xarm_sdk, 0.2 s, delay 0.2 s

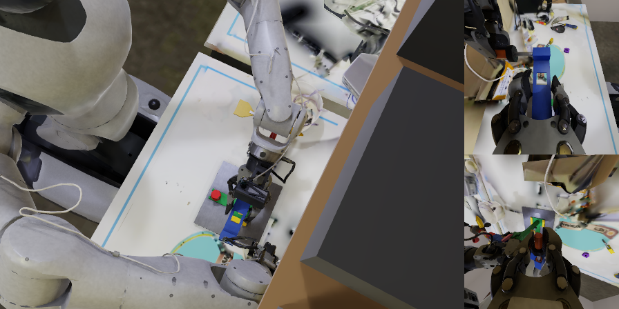R 557 -173 249, 12 40 -91, 4 -91 -40, 15. L 456 -116 237, 2 -86 -51, -100 -2 0, 38. Camera 508 -254 1199, -13 26 -96, 90 44 0
right.set_servo_cartesian([557.2, -173.1, 248.6, -156.0, -7.4, -0.6])
right.set_gripper_position(108)
left.set_servo_cartesian([455.5, -115.5, 237.4, 179.9, -59.5, -88.5])
left.set_gripper_position(268)

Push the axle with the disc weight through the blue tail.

right.set_servo_cartesian([536.8, -174.5, 248.8, -156.1, -7.3, -0.6])
right.set_gripper_position(0)
left.set_servo_cartesian([455.5, -115.4, 237.4, 180.1, -59.6, -88.6])
left.set_gripper_position(0)
